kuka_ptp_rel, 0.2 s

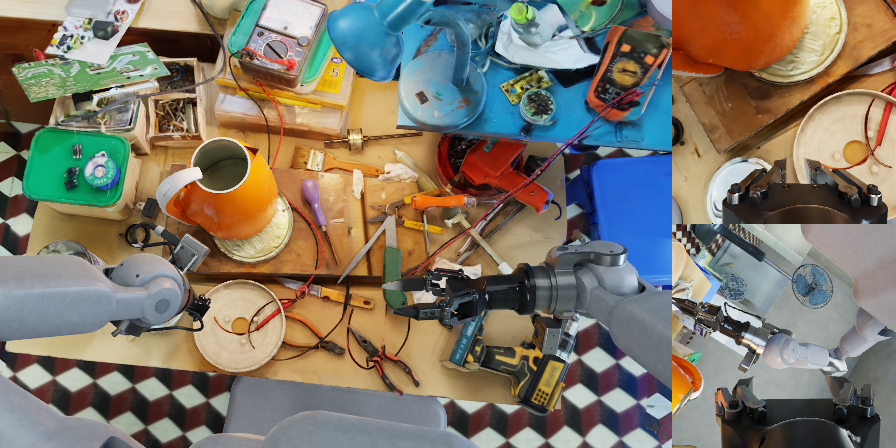R joints -147 -26 75 102 -73 7 71, 294 -53 318, -22 97 5, -55 -17 81, 78. L joints 129 27 -54 -127 -113 26 -34, 290 266 52, 14 -4 -99, -43 -90 -3, 19. Camera 108 -4 1302, 27 4 -96, 16 -99 0

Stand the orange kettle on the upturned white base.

R: GRIP(78.7)
L: PTP_REL {A1 -10.43, A2 -0.91, A3 0.47, A4 -0.37, A5 -0.29, A6 12.21, A7 5.86}
L: GRIP(20.4)
